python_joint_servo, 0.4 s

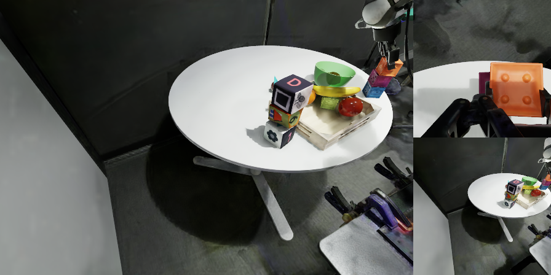R joints -20 42 -9 -90 -25 122 -62, 545 -396 148, -31 -35 -89, -77 64 2, 50. Camera 148 550 571, 65 -25 -71, -43 -90 -8
arm.servo_j([-0.351, 0.734, -0.162, -1.569, -0.430, 2.129, -1.078])
arm.gripper.move(0.050)

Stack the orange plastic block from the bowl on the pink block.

arm.servo_j([-0.353, 0.742, -0.162, -1.561, -0.440, 2.148, -1.094])
arm.gripper.move(0.010)
